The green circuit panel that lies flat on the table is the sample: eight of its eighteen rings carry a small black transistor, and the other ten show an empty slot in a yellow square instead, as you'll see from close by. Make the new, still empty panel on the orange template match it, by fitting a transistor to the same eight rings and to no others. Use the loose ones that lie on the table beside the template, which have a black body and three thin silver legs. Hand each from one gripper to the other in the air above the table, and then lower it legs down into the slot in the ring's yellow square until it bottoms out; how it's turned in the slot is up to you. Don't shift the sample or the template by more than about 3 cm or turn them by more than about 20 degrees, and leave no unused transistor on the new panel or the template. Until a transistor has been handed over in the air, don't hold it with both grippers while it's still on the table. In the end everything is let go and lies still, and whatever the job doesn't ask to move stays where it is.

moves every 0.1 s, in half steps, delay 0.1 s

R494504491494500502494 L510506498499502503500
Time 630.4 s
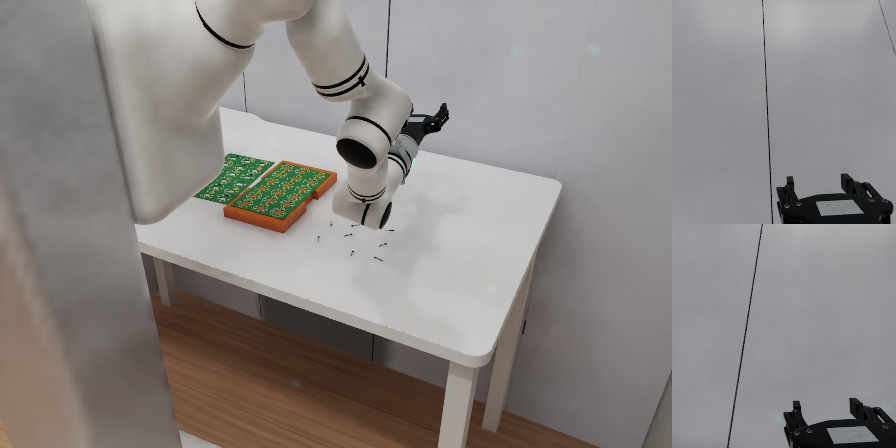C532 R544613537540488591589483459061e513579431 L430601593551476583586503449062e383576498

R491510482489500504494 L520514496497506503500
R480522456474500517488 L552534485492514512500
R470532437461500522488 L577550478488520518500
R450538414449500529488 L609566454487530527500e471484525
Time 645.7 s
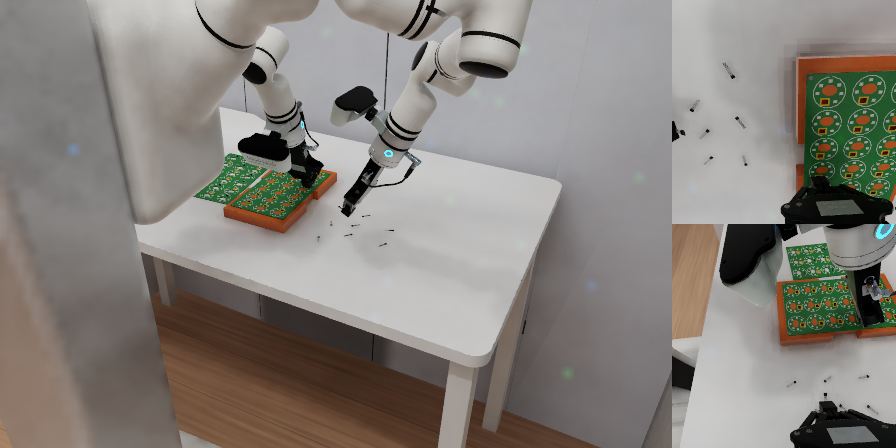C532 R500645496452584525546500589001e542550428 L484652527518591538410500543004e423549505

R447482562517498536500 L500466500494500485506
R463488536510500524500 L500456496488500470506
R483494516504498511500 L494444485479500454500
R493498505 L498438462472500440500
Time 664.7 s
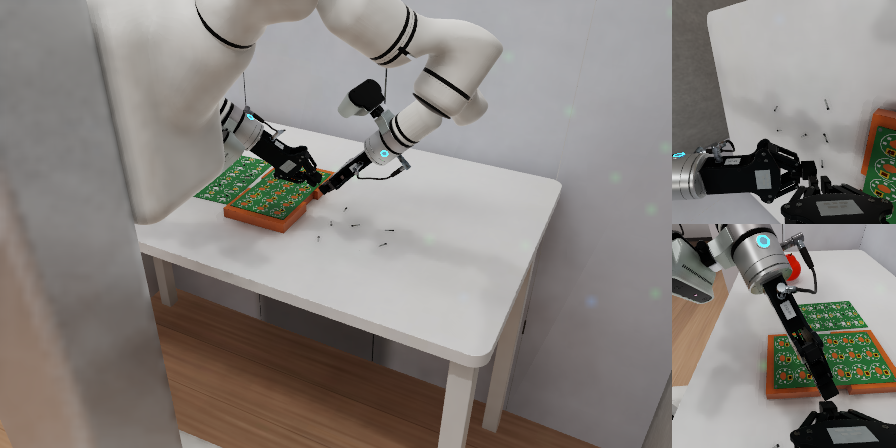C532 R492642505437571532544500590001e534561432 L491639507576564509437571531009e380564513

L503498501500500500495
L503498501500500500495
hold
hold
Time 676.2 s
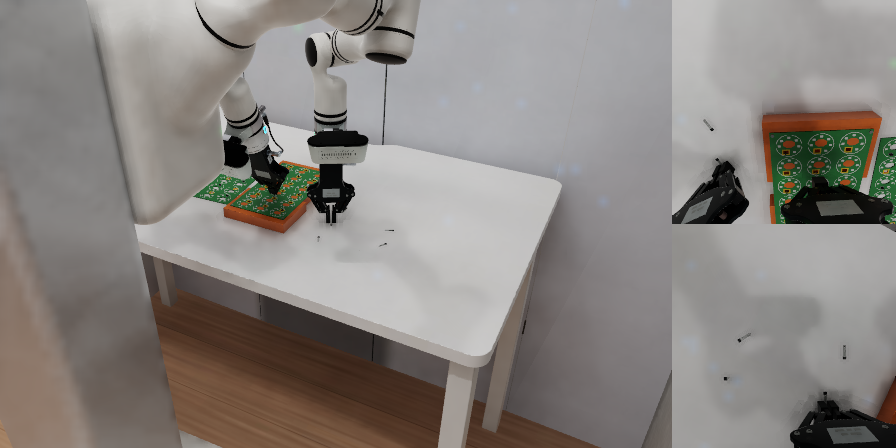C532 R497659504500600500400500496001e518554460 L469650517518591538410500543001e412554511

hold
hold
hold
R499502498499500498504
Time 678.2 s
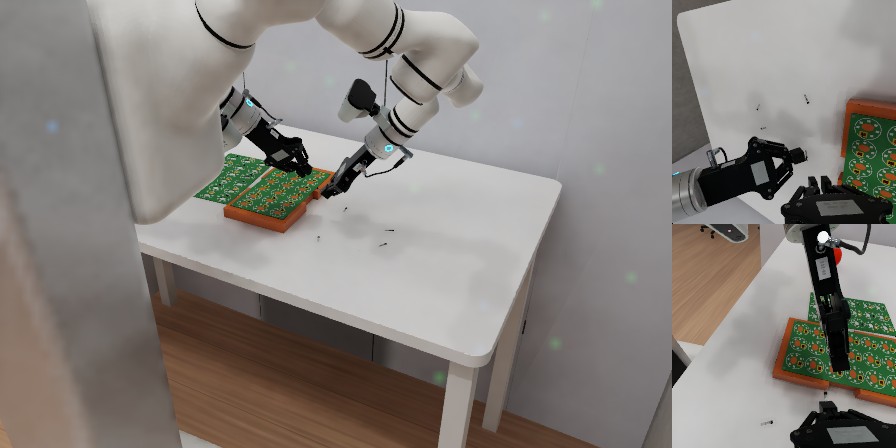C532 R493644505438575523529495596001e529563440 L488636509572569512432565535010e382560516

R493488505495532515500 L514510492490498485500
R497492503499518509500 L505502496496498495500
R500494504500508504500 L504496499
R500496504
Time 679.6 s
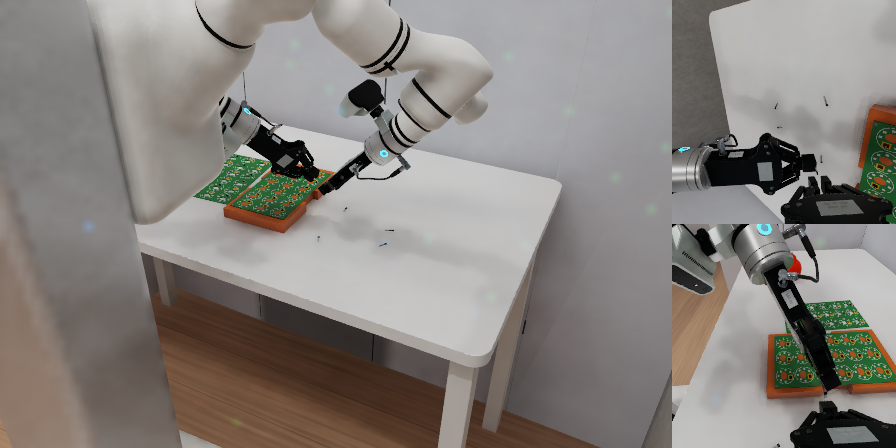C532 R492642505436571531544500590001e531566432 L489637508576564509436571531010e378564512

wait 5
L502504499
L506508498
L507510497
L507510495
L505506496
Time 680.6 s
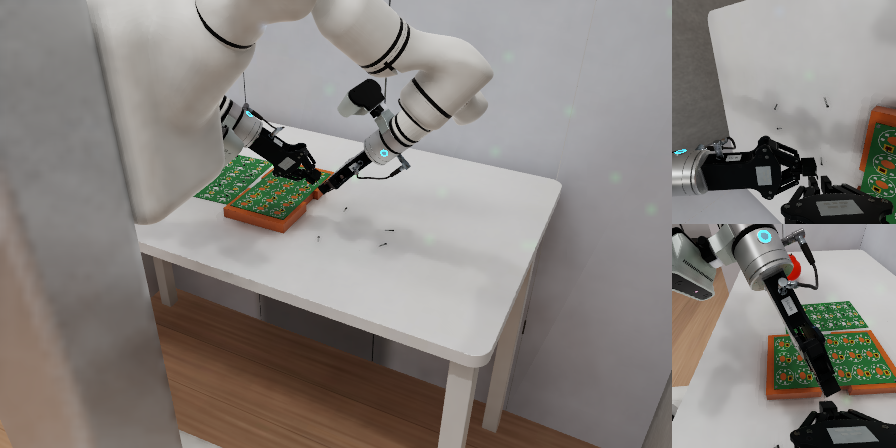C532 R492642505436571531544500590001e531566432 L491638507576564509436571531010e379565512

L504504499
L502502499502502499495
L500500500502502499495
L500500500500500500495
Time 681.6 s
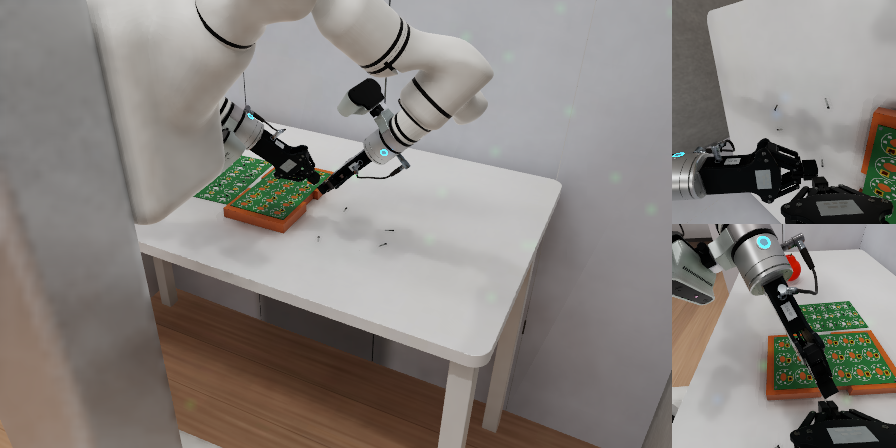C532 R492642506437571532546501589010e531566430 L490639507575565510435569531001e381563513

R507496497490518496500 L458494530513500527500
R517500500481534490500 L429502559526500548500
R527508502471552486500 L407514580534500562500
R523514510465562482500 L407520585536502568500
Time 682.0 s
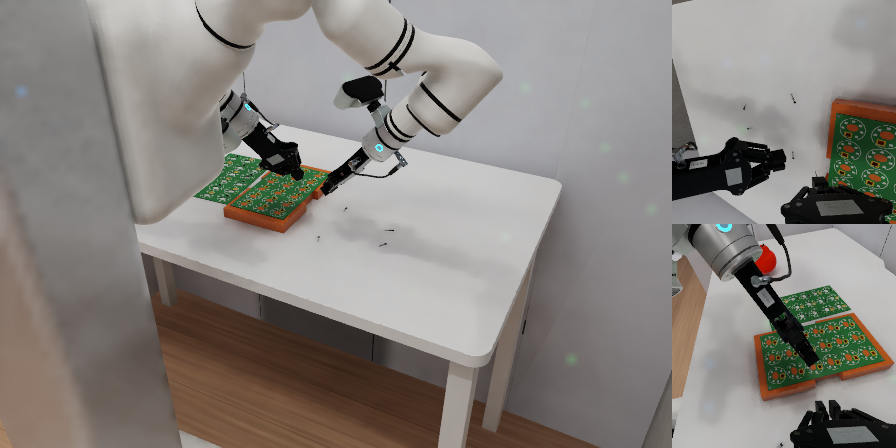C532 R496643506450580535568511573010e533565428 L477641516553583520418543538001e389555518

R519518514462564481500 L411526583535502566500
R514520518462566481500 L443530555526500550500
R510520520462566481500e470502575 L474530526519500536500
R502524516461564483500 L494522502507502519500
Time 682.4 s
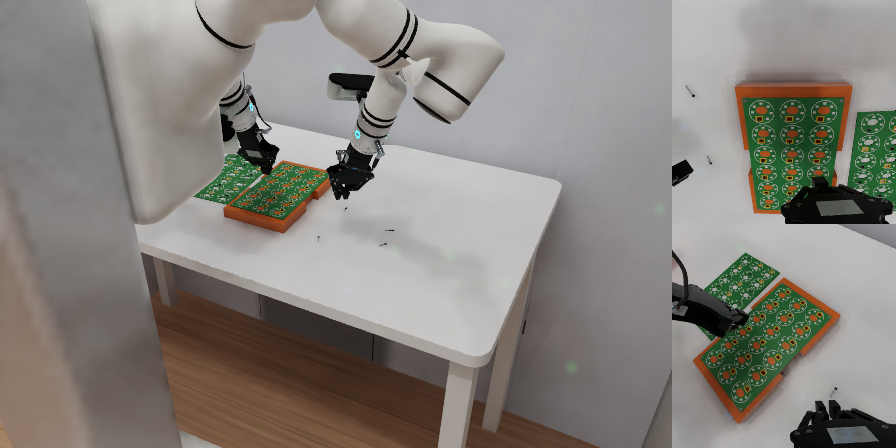C532 R502648508479594527596515523010e531562435 L464647529519591537409502542001e403548519

R498526516459564484500 L500514496e503524486
R499526513462558485500 L500508500e487524494
R497524508464554486500 L494508502
R496516501477538490500 L496502501
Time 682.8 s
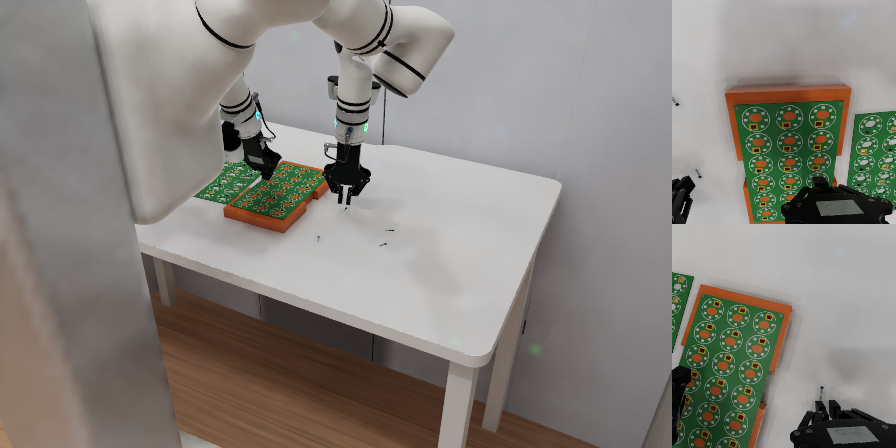C532 R504653511498600505596503473010e519560454 L464649528517591538410499543001e406550517

R493510499484520493500
R495506498492508497500
R494502500 Le493508499
R495502498 Le493508499
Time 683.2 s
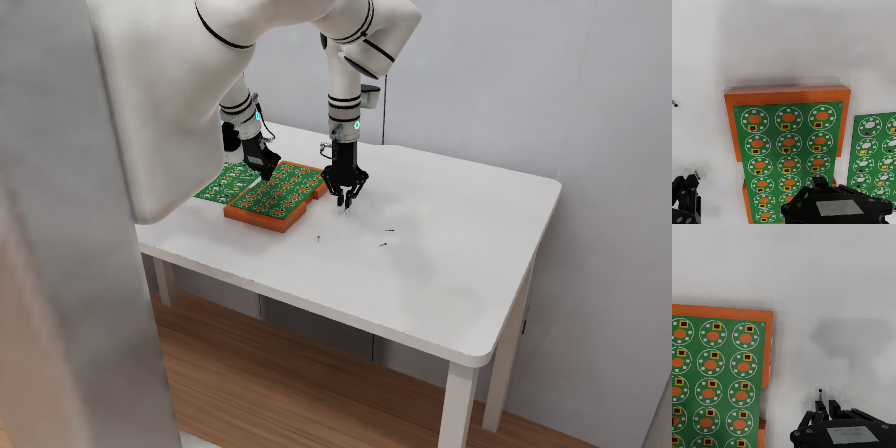C532 R503654511501600500594500467010e513559460 L464649529517591538410499543001e406551516

hold
hold
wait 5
R502510499500502500500 L500504500
R502520499500506500500 L500508500
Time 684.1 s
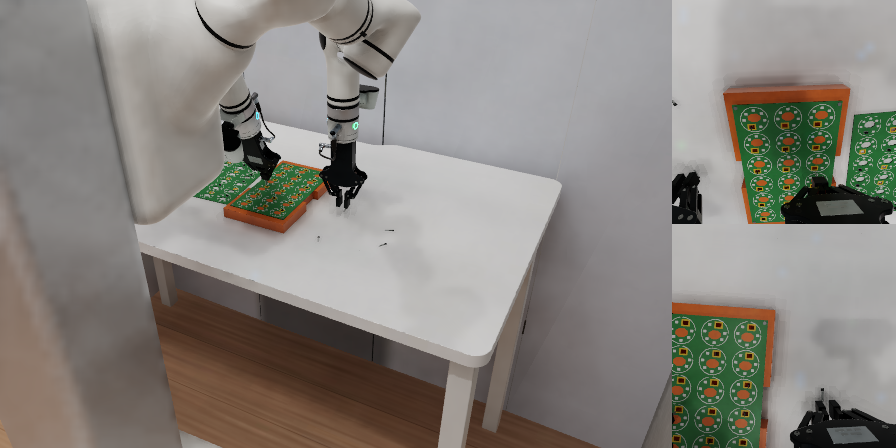C532 R503655511500600500594500467010e513559460 L464649528517591538410499543001e405552516

R502520499 L500506500
R499516498
R500512500
R500510500
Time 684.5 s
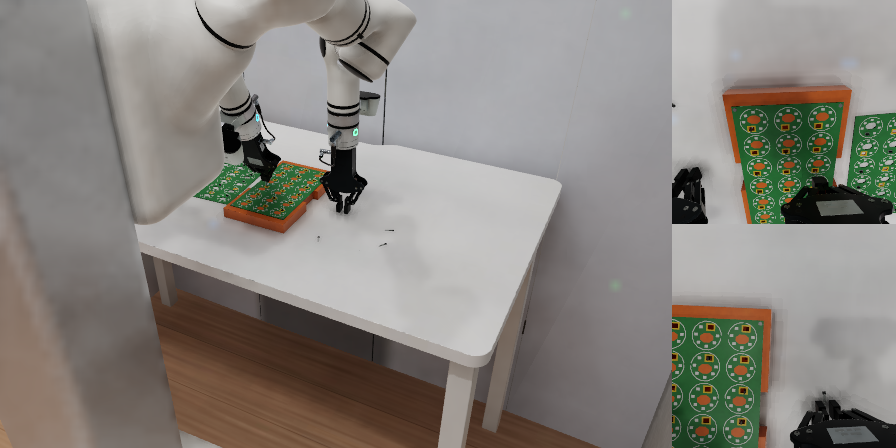C532 R503658511500600500593500464010e511560460 L464650528517591538410499543001e405552516

R500506500
R501504502
R501506502 L500504500e494512496
R501506502 L500506500e493512494
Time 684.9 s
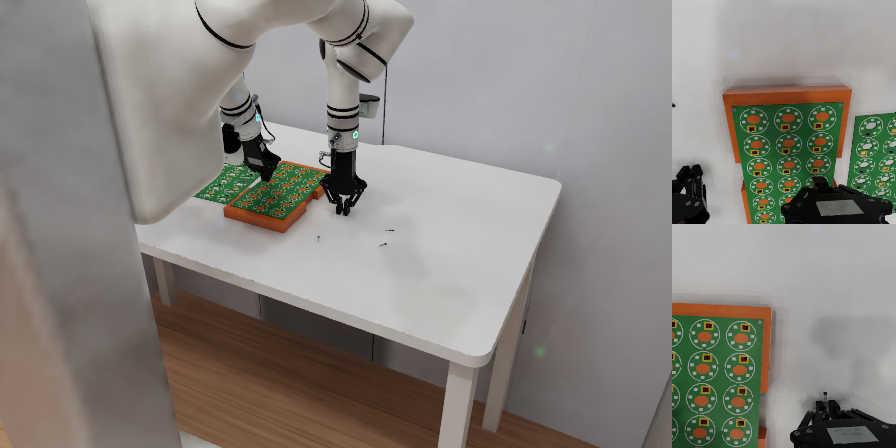C532 R503659511500600500594500465008e511560461 L464650528518591538410499544001e405553516

R501506502500500500495 L497508499
R503504501500500500495 L498504501
R504504500500500500495
hold
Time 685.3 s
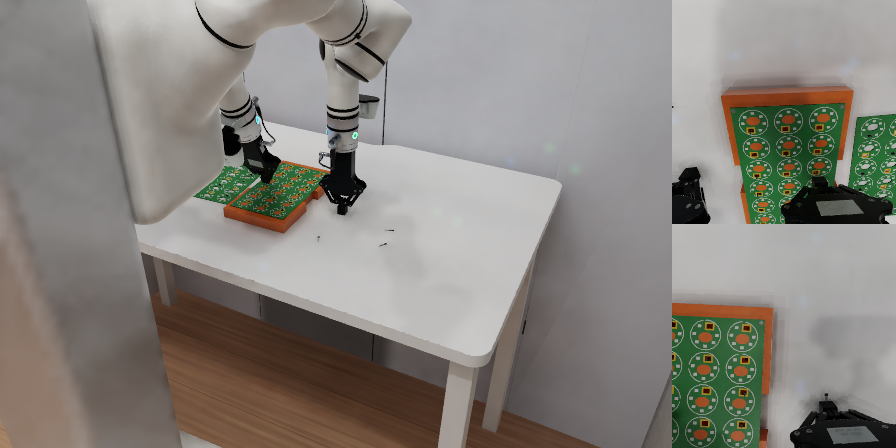C532 R503659511500600500594500465002e510560461 L464651528517591538410499543001e405554515

hold
hold
R504502499500500500504
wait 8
R502498499505492502500 L500506500
R502492499510484504500 L500510500
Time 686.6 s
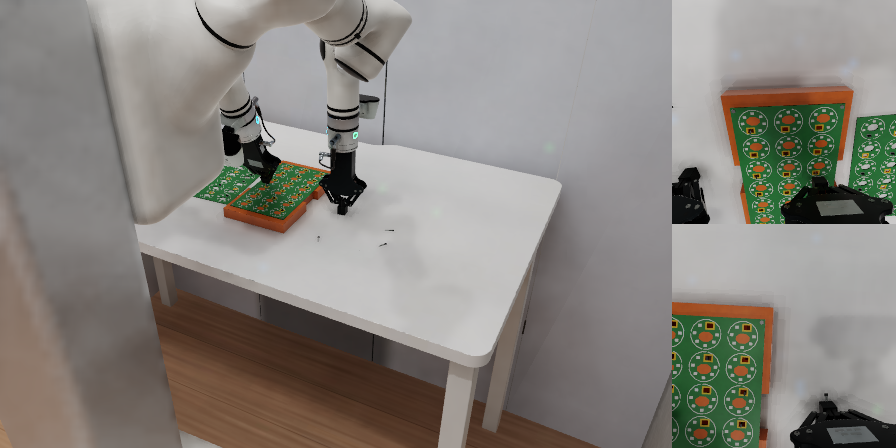C532 R502659511499600501594501467002e513561458 L464651529517591538410499543001e405554515

R500480500523462508500 L501510497
R499468498533444513500 L501508497
R496464491541434516500 L501504497500500500514
R495464487543430517500 L501500497500500500507
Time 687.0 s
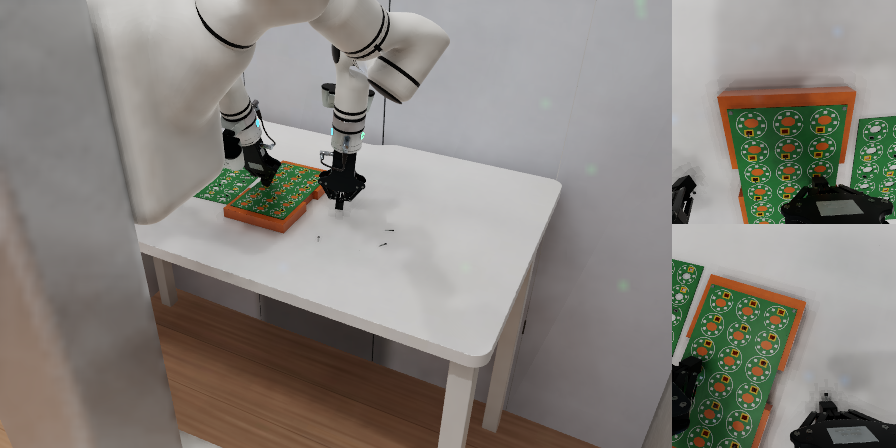C532 R500654511486597519599513506001e524564445 L464653529517591538410499543003e405554515

R491466482543430517500 L501492497
R491466484543432517500 L501484497
R490468485542434518500 L511462491492500486500
R491472484541436516500 L520446485486500471505
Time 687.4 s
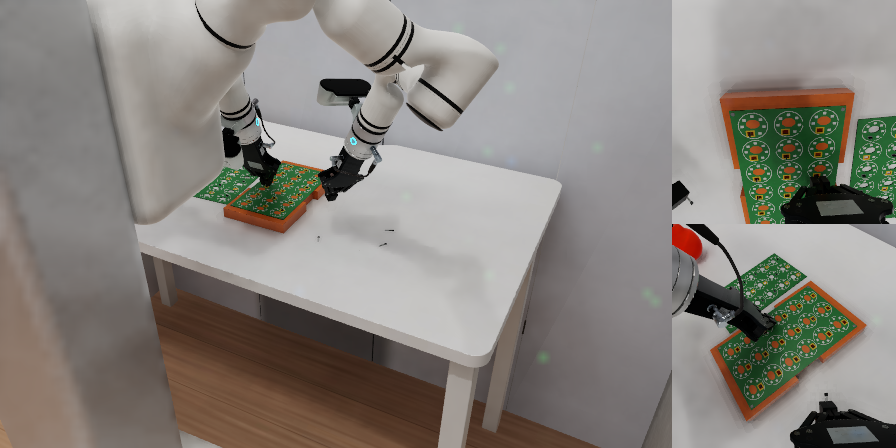C532 R495646508459585534577513563001e532565429 L465649526521591536410503544006e401554516

R493478488536444516500 L546442469478498451505
R491484489529450514500 L570442448471498438500
R490488496517466510500 L585454431467500434500
R492492501509482507500 L586468431468500435500
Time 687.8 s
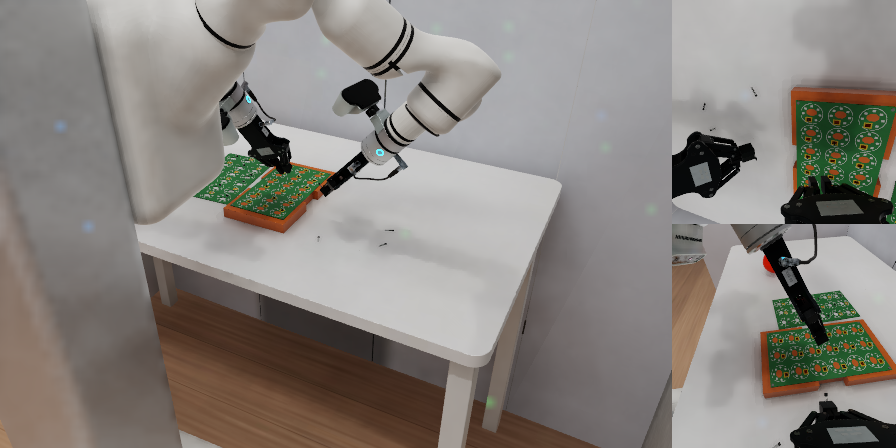C532 R492642505438572532546501589001e532565429 L482637515561577517424552539010e384558517

R497496503506492504500 L562492445474498450500
L543506461479498465500
L520508481489498483500
R499496503 L508502493495498493500
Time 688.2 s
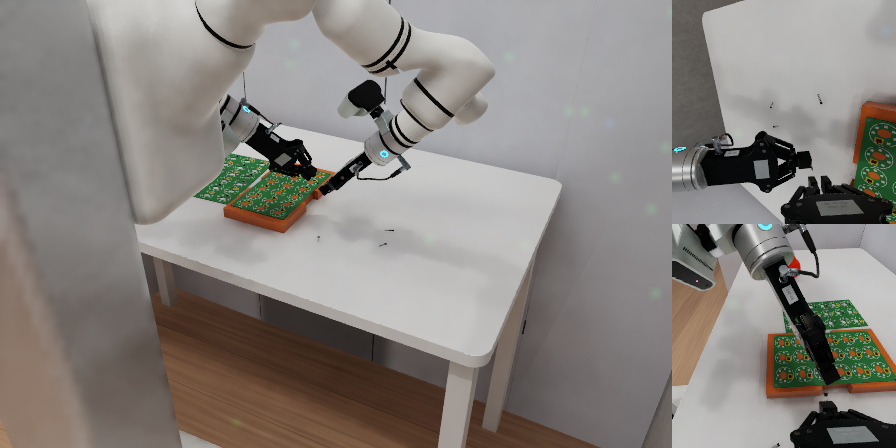C532 R492642505437571532545500589001e531565431 L489637508576565509436570532010e376566511

L504498499
hold
L503496501
L503496501
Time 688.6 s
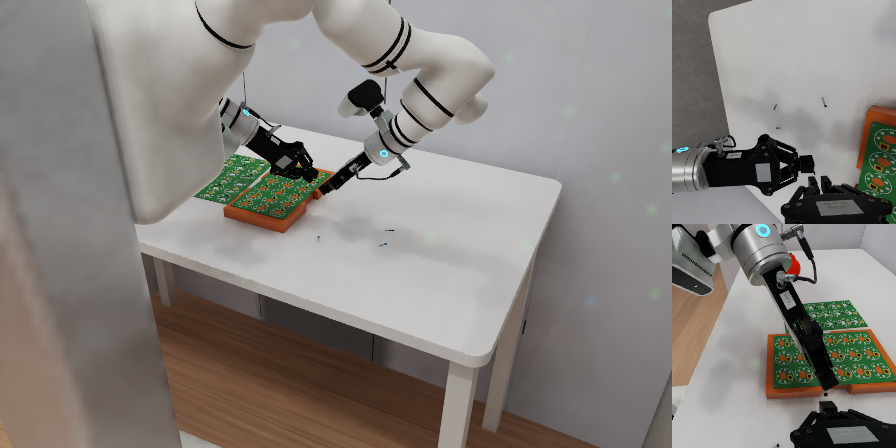C532 R492642506437571532545500590001e531565431 L489637508576564509437571531010e376567510

L503496501
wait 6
L506504498
L509508496
L510510494
L510510494
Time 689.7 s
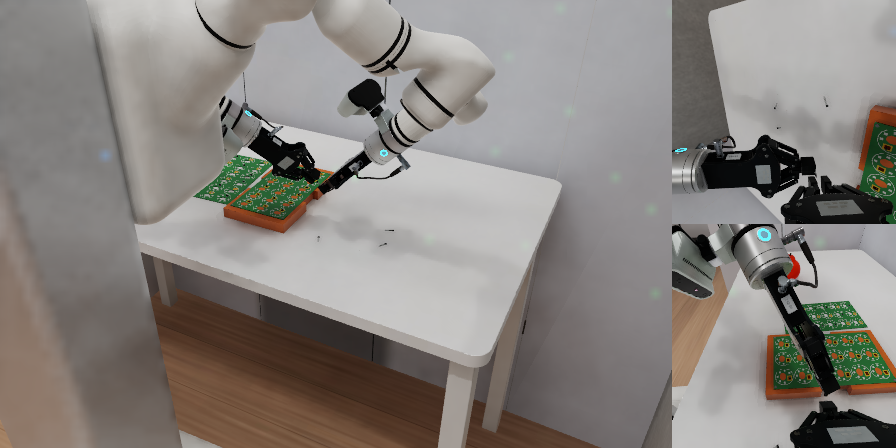C532 R492642506437571532545500590001e531565431 L490638508576564509436571531010e377568509

L507506495
L504504499
L502502499502502499495
L500502500502502499495
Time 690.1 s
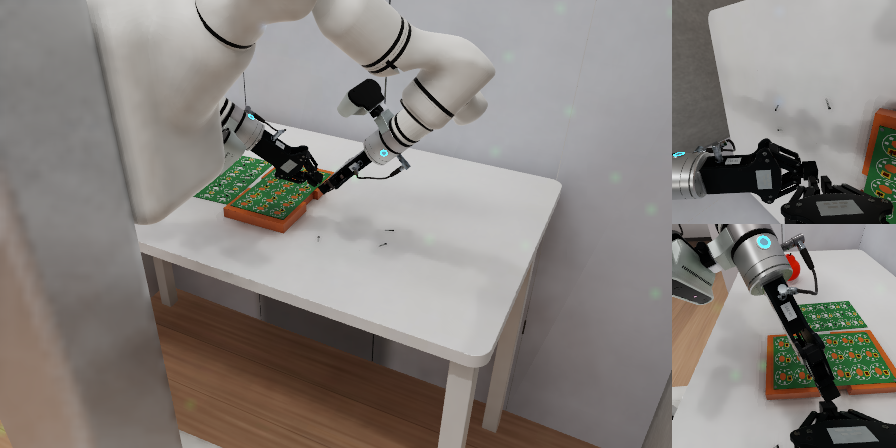C532 R492642506437571532545500590001e531565431 L491639507576564509437571531004e378568508

L500500500500500500495
L499500498
hold
hold
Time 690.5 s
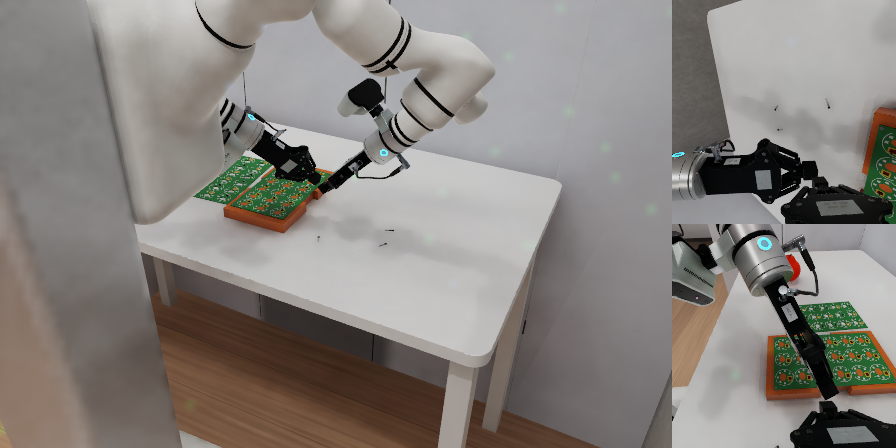C532 R492642505437571532545500590001e531565431 L491639507576564509437571531001e378568508

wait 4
R502502499500500500514
R502500499500500500508
R507498495492510497505 L481498518508500514500
R511496489486518493500 L462494539514500529500
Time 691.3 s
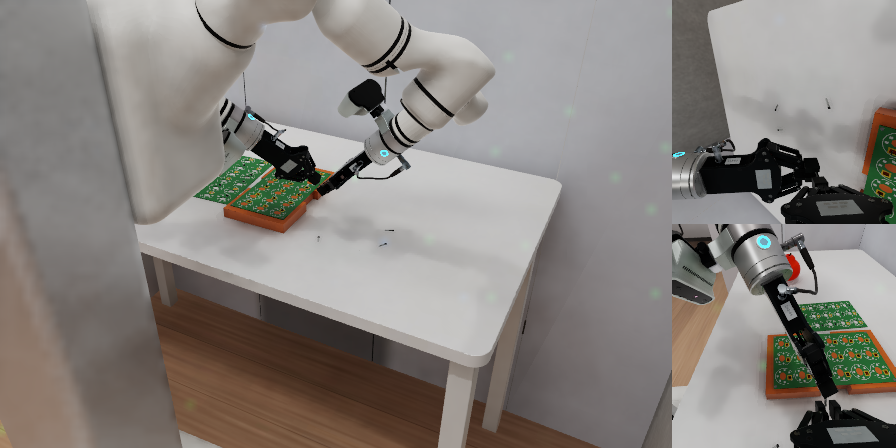C532 R493642505440573532550503587010e533565428 L489639508572569511432566533001e381564512

R507504469476534484500 L437500579526500548500
R505514453467550477500 L420512608534500562500
R492516447466548475500 L420518616538500567500
R488508466480532482500 L459508570522500539500
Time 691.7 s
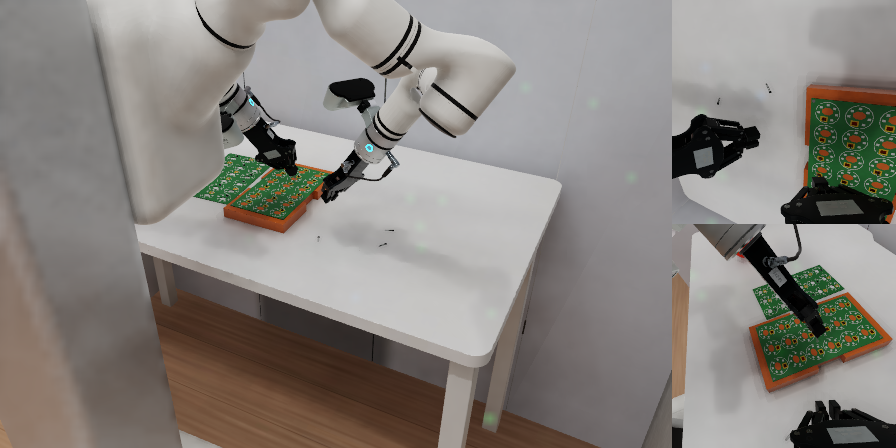C532 R495645498460587530576512564010e535563423 L474643525542587526414530541001e391554519

R484512465477534481500 L461512563520502539500e572458501
R488524455462554476500 L463528552518502540500e576476486
R475528448457556474500 L477524546521500535500
R472526457461552477500 L497522508509502516500
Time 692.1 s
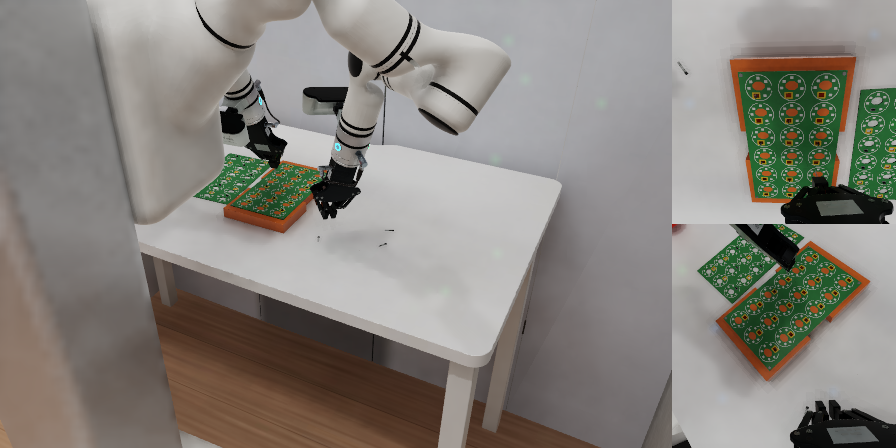C532 R495649490485597519595509529010e532564428 L467647536520591537410502543001e403547519

R475528460463550478500 L501514497
R483522474472534483500 L503506501
R486516486481520490500 L500502504
R493508494491510495500
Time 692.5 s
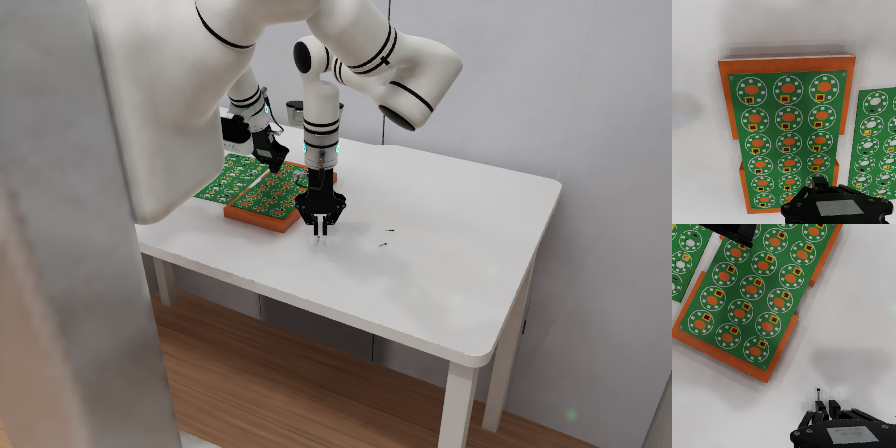C532 R492654485500600501600500500010e523569440 L467649536518591538410500543001e407548517

R497502497
hold
hold
R499500496
hold
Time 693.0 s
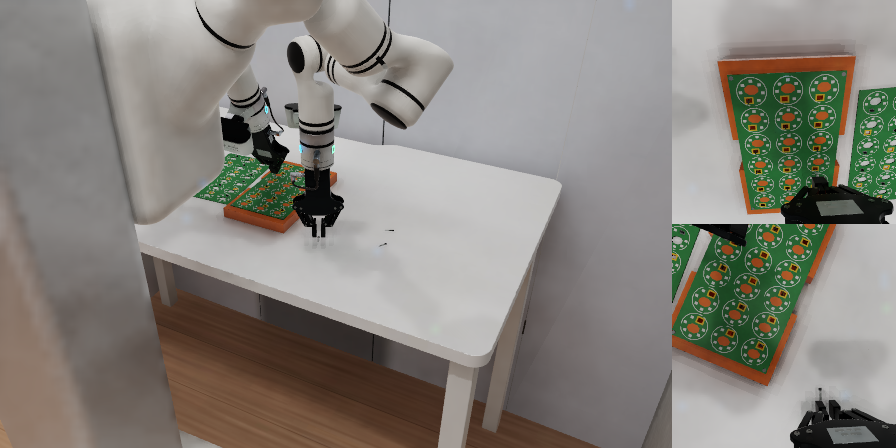C532 R492654485500600500600500499010e522569441 L467649536518591538410500544001e407548517

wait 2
R498510501500502500500 L500502500
R496520501500504500500 L500506500
R496522501 L500506500
R499518498 L501504497
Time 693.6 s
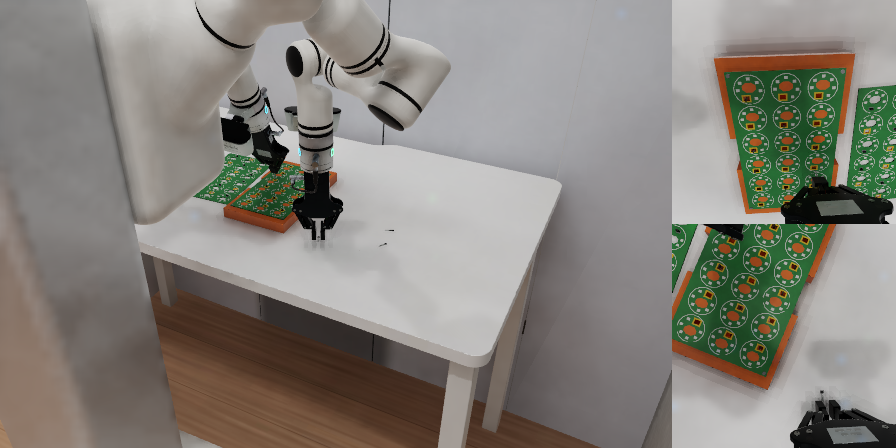C532 R491657485501600500600499498010e521570441 L467649536518591538410500543001e407549517

R499512498
R499510498 L500502496
R500508500 L500502496e492512497
R502506499 L500502496e492512497
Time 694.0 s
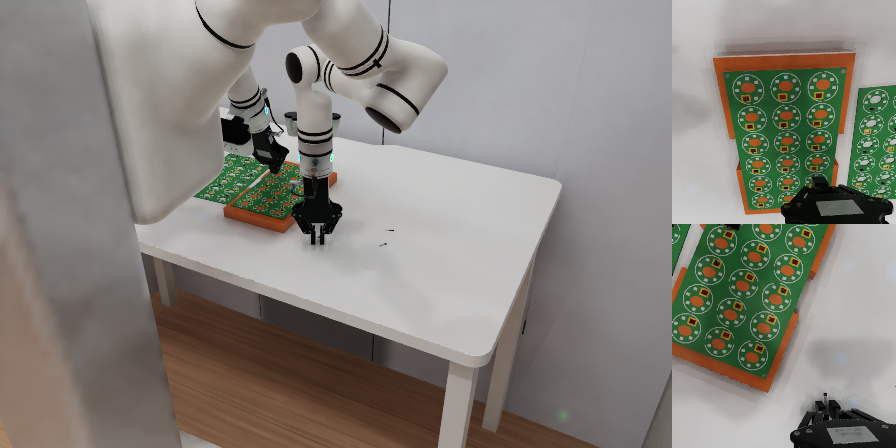C532 R491658485501600500600499498010e520570441 L467649537518591538410500544001e407549517

R502506499 L498504494
R499506498 L500506496
R501504497498500501495 L501506497
R502504499500500500495 L500506496
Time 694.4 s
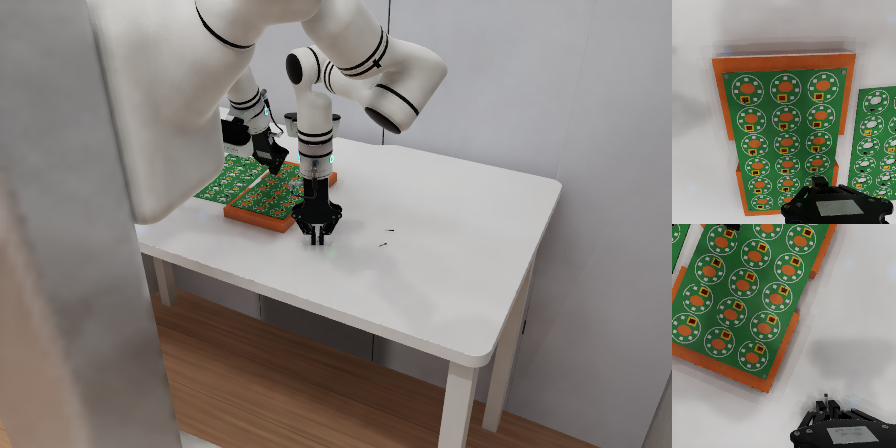C532 R491659485500600500600500498005e520570441 L467650537518591538410499543001e407550516

R504504499500502500495 L500504496
L500504496
L500504496
L500504496
R500502500500500500504 L500504496
L500504494
L500504494
L500504494
L500504494
L500504494
L500504494
L500504494
L500504494
L500500494
L500496494
L500496496
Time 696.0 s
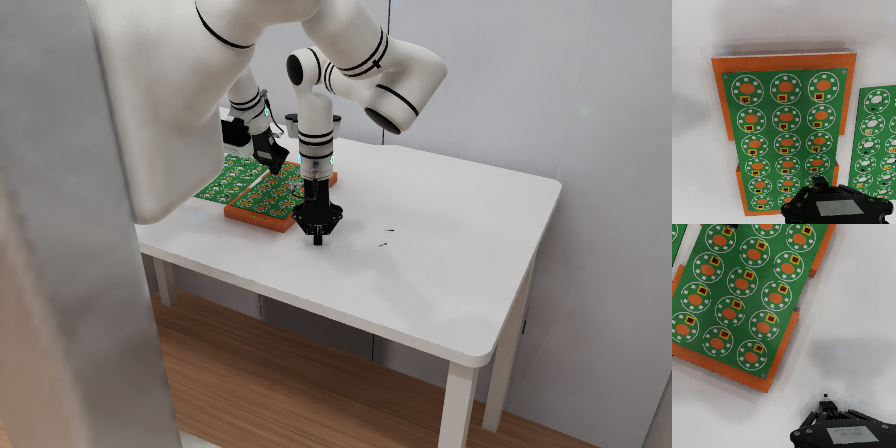C532 R491659485500600500600500498001e520571441 L467650536518591538410500544001e407551516

L502496499
L502496499
hold
hold
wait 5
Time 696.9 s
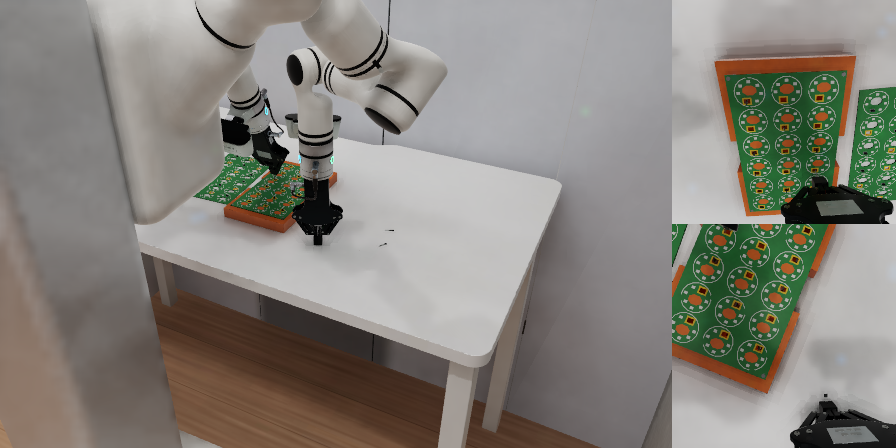C532 R491659485500600500600500498002e520571441 L467649536518591538410500544001e407550516

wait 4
L501504502
L501506502
L502506499
L500506496
L500506496
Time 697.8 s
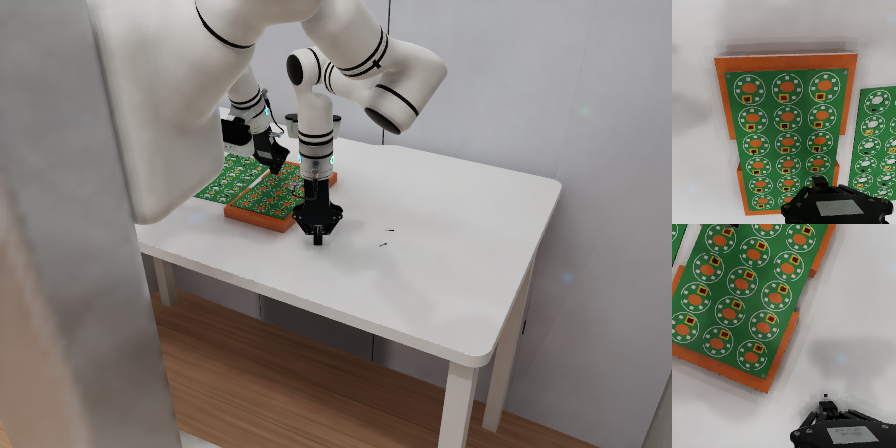C532 R491659485500600500600500498002e520571441 L467650536518591538410500543001e407550516

L499504498
L499504498
L499504498
L499504498
L499504498
L499504498
L499504498
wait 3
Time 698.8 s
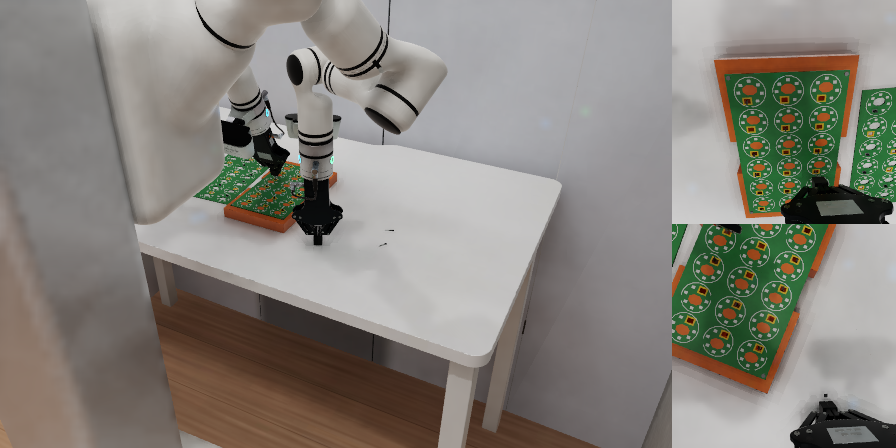C532 R491659485500600500600500498002e521570439 L467651536518591538410500544001e407551516

hold
R500492500506490504500 L500506500
R499484503512482508500 L500510500
R504468516526462516500 L499512498
R507458529537446522500 L499510498
R516458541543440526500 L499504498500500500507
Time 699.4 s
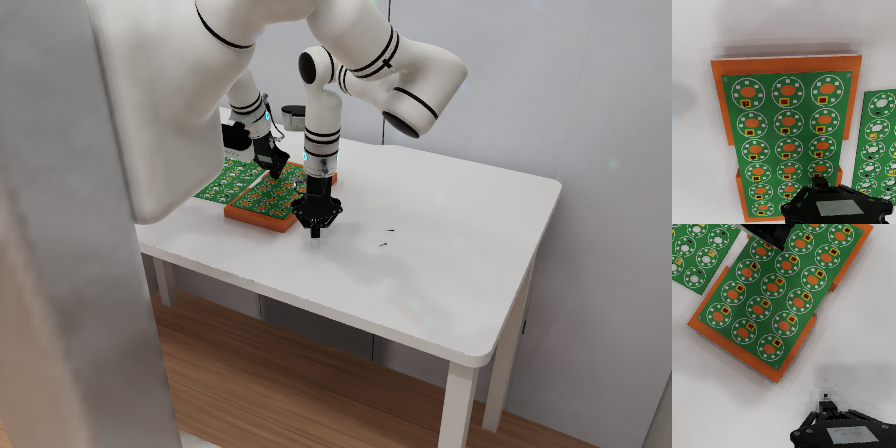C532 R489654488486598515596509527002e528567432 L467653536518591538410500544001e407552515

R522460549545440525500 L500500500500500500507
R527468552542446524500 L500490500500500500506
R527482534525470514500 L500490500
R526488533520474513500 L501484502
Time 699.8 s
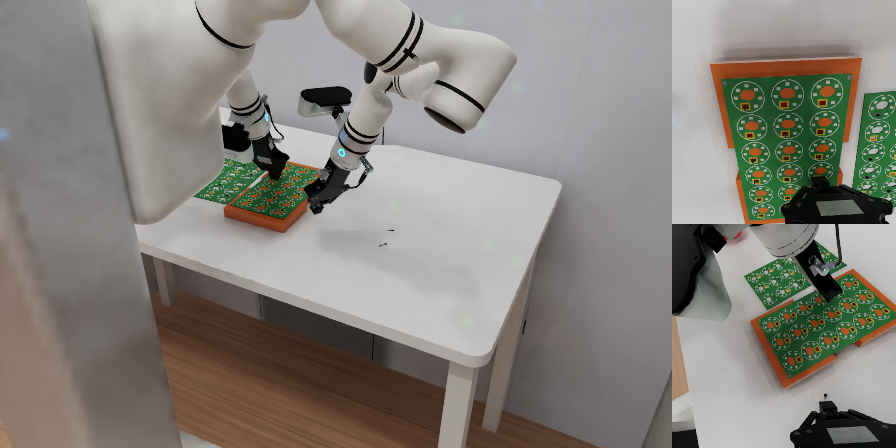C532 R491647497462587530576511564001e536562422 L467652536518591538410500544004e407552516

R509486527520474511500 L501488504
R515484537523472514500 L511470491494500485506
R500478539532452521500 L518450480486500471506
R505484533523466519500 L538440450477498453505
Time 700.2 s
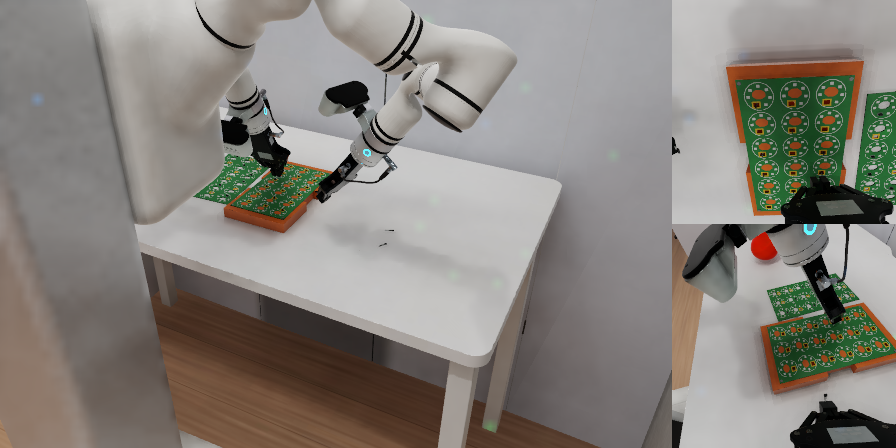C532 R492643503444576532552502585001e535562425 L470646532528590532411511545008e400552518

R497490519512482514500 L556440426472496440500
R495494509507490506500 L568456401467500434500
R499498503 L567470404468500435500
L549494429474498450500
